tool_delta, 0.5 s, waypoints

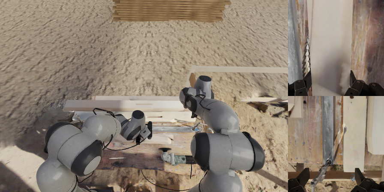R 357 937 602, 0 100 -1, 1 1 100, 88. L -34 1085 462, -1 100 0, -3 0 -100, 71. Camera 1150, 0 78 63, 100 -1 0

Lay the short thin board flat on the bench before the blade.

R500500500 L508510534500500500459
